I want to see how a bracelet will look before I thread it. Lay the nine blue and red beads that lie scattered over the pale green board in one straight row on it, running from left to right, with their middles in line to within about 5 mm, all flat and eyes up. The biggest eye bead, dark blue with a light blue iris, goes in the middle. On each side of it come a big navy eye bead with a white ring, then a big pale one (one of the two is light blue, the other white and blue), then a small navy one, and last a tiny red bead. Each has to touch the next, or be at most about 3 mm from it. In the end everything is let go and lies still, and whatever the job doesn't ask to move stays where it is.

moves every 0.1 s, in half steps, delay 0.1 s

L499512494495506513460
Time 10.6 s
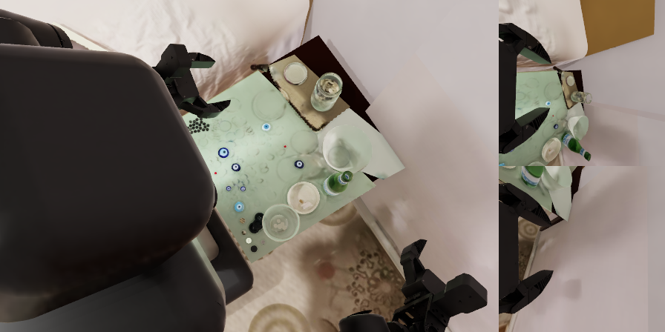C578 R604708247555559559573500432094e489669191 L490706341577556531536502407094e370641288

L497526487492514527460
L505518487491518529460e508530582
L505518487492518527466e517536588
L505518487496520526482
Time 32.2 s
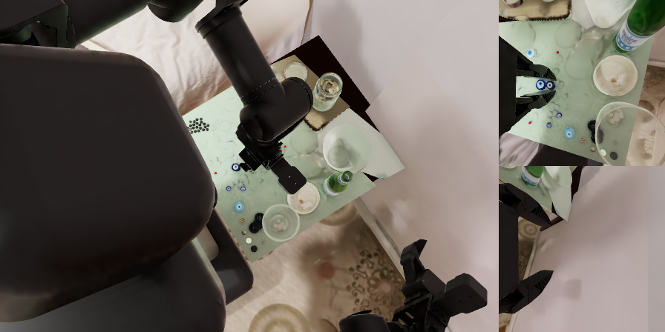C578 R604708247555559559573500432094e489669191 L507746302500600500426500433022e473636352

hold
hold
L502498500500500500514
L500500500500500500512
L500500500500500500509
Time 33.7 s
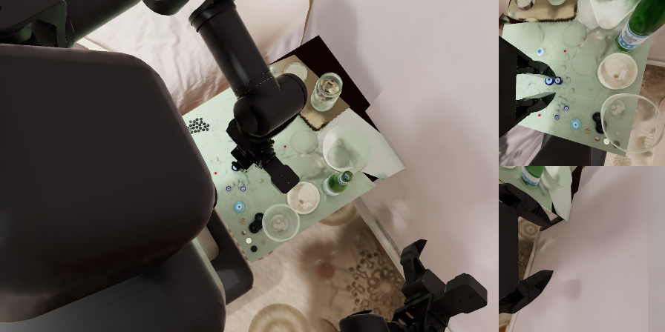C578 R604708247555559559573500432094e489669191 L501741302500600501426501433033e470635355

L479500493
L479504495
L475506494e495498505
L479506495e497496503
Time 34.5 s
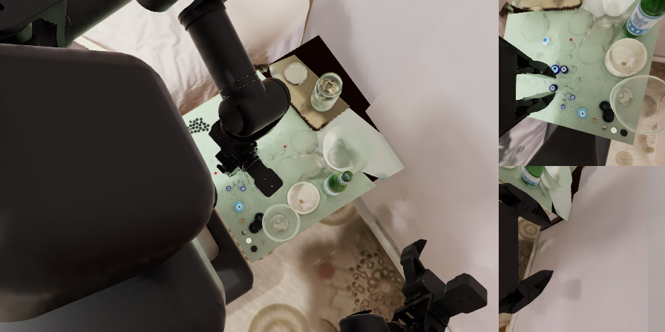C578 R604708247555559559573500432094e489669191 L494742300500600500426500433033e467636357

L488504497
L492502498
hold
hold
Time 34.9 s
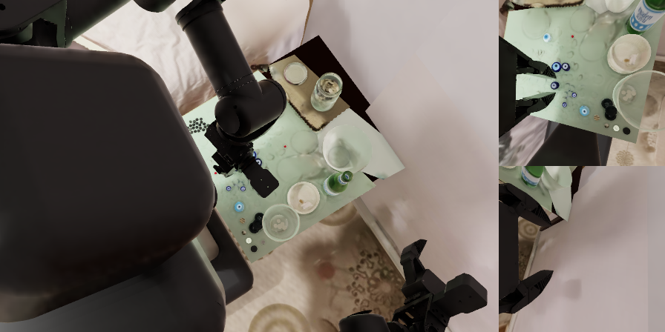C578 R604708247555559559573500432094e489669191 L492742300500600500426500433033e466637357

hold
L500506500
L500512500
L500516500
L498514500
L500512500
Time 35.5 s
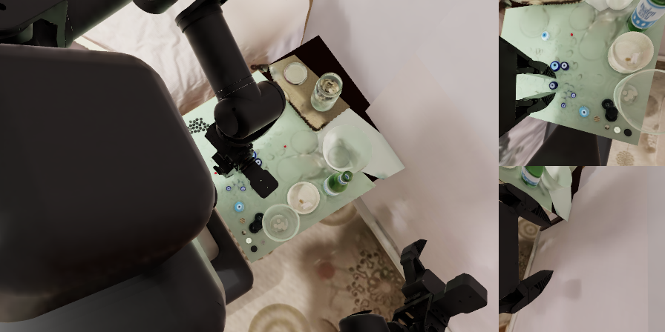C578 R604708247555559559573500432094e489669191 L492744300500600500426500433033e466638357

L500512500
L500508500
L500504500
hold
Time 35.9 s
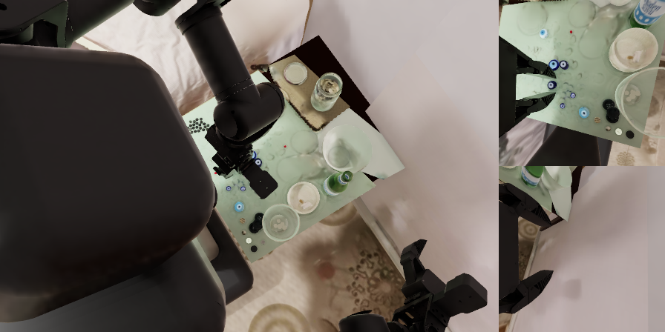C578 R604708247555559559573500432094e489669191 L492746300500600500426500433033e466638356

hold
L502502500500498500480
L502502500500498500480
L500500500500500500484
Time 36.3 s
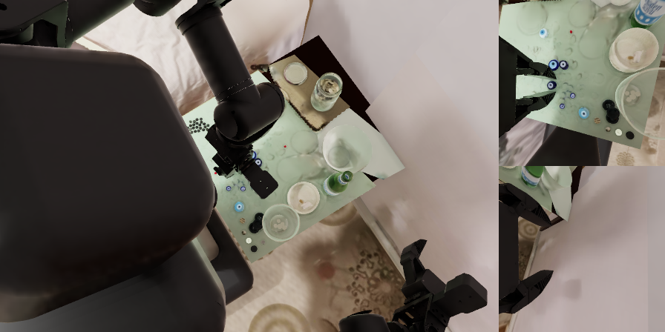C578 R604708247555559559573500432094e489669191 L492746300500600500426500433025e466638356

L500500500500500500492
L500500500500500500492
L500500500500500500492
L500484500
L500468500
L512468527
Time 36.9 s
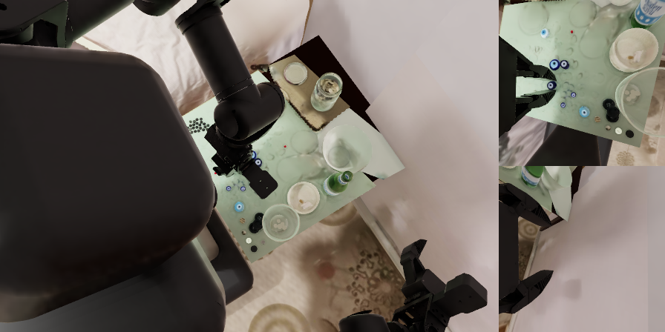C578 R604708247555559559573500432094e489669191 L491744300499600500426500433021e466638357

L520478554
L516488547
L510498537
L506506534
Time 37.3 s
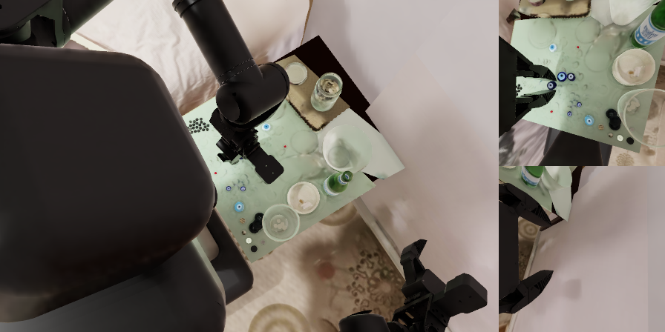C578 R604708247555559559573500432094e489669191 L494741307500600500426500433021e464633361

L509506539
L507506532
L505504522
L502510509
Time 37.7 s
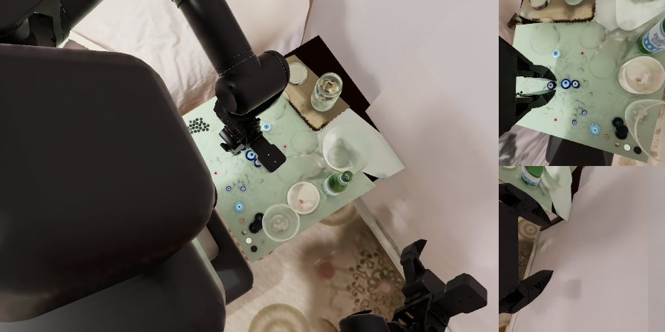C578 R604708247555559559573500432094e489669191 L496742313500600500426500433021e463631363

L501514502
L498516500
L498516500
L498512500
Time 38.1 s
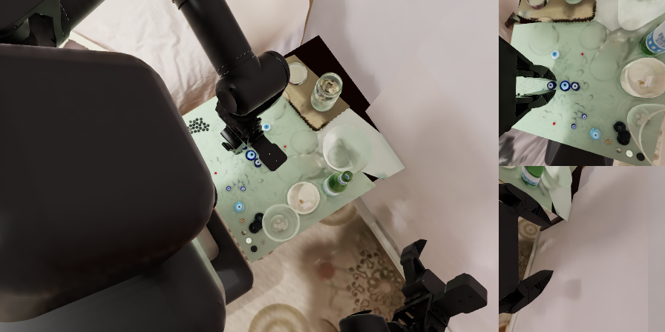C578 R604708247555559559573500432094e489669191 L496744314500600500426500433021e464631363

L500508498
L504508493
L503506495
hold
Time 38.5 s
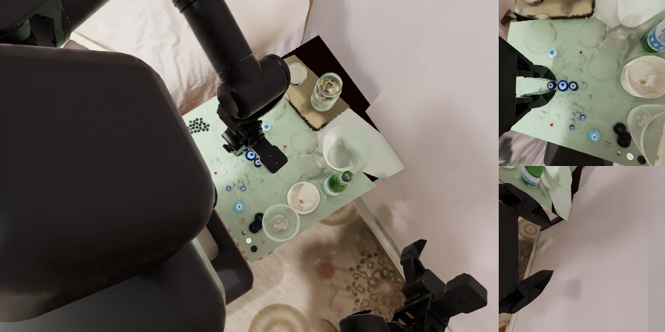C578 R604708247555559559573500432094e489669191 L497746313500600500426500433021e464632362

hold
hold
hold
L500500500500500500515
L500500500500500500515
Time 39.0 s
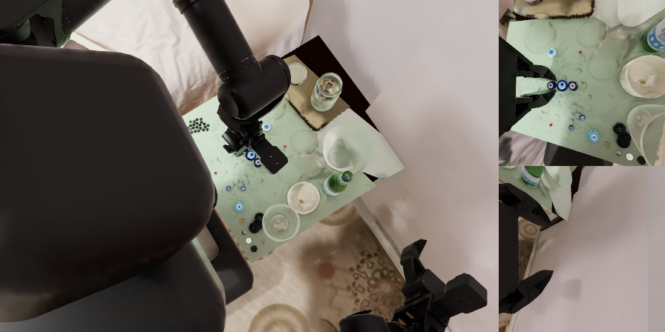C578 R604708247555559559573500432094e489669191 L497746313500600500426500433022e465632361

L500500500500500500511
L500500500500500500505
hold
hold
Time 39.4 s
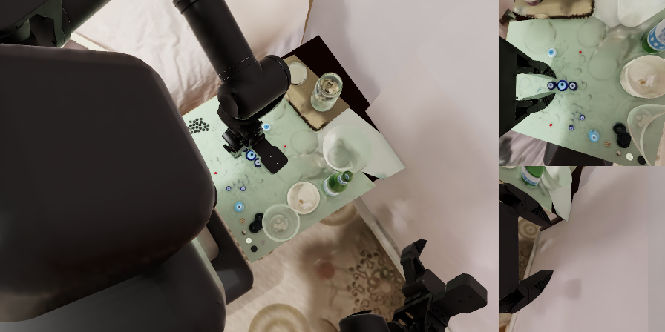C578 R604708247555559559573500432094e489669191 L497746313500600500426500433034e465632361

hold
L500486500
L500472500
L519470517
L536476533
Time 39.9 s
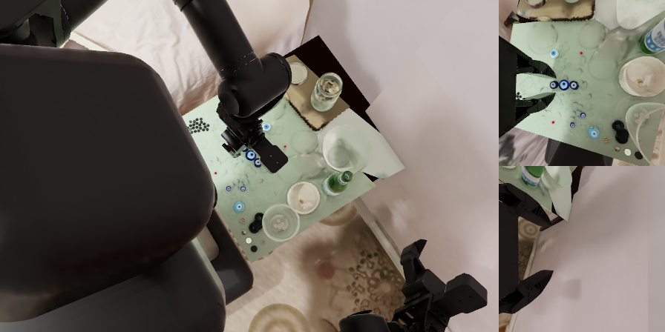C578 R604708247555559559573500432094e489669191 L497743313499600500426499433034e465631362

L545486545
L541496544
L533500536
L526498529
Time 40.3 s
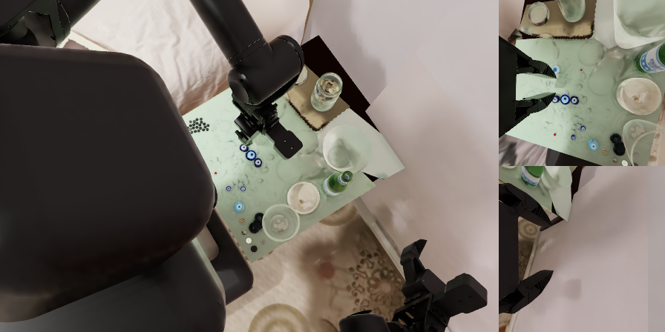C578 R604708247555559559573500432094e489669191 L505741320500600500426500433034e466626364

L514498518
L511502513e496504501
L511506513e498506500
L509506512
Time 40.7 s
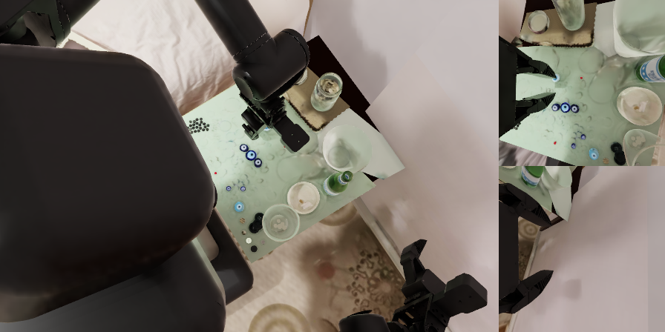C578 R604708247555559559573500432094e489669191 L508741324500600500426500433034e467625364

L509504512
L510504510
L512504511
L509504512
